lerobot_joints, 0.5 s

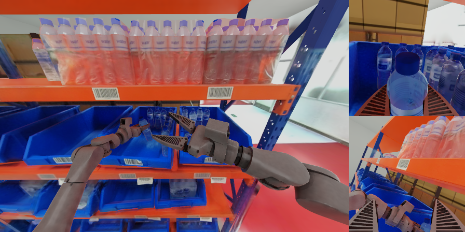R joints -78 -68 11 -158 45 -3 5, 376 63 380, 47 87 12, 80 -48 36, 104. L joints 47 23 -11 -118 -30 46 -13, 717 250 190, 93 -31 -20, -29 -95 10, 63. Base. Camera 51 24 565, 91 0 -41, 0 -100 0
{"right_j1.pos": -77.9, "right_j2.pos": -67.7, "right_j3.pos": 11.4, "right_j4.pos": -158.2, "right_j5.pos": 44.9, "right_j6.pos": -3.1, "right_j7.pos": 5.0, "right_grip.pos": 86, "left_j1.pos": 47.0, "left_j2.pos": 23.2, "left_j3.pos": -11.0, "left_j4.pos": -118.4, "left_j5.pos": -30.0, "left_j6.pos": 45.6, "left_j7.pos": -13.4, "left_grip.pos": 53, "forward.pos": 0.0, "left.pos": 0.0, "turn_left.pos": 0.0}

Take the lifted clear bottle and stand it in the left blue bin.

{"right_j1.pos": -77.9, "right_j2.pos": -67.7, "right_j3.pos": 11.4, "right_j4.pos": -158.2, "right_j5.pos": 44.9, "right_j6.pos": -3.1, "right_j7.pos": 5.0, "right_grip.pos": 88, "left_j1.pos": 41.1, "left_j2.pos": 20.9, "left_j3.pos": -7.7, "left_j4.pos": -116.1, "left_j5.pos": -25.6, "left_j6.pos": 48.7, "left_j7.pos": -12.8, "left_grip.pos": 19, "forward.pos": -0.2, "left.pos": 0.0, "turn_left.pos": 0.0}
